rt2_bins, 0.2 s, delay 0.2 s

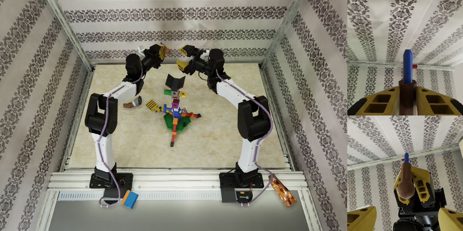R 500 -27 322, 54 84 1, -21 14 -97, 62. L 552 57 322, 72 -67 16, -1 22 97, 17. Camera -173 -11 966, 49 2 -87, 0 -100 -2

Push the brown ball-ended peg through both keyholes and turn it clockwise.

0 128 128 128 128 128 128 85 116 135 118 141 139 125 255
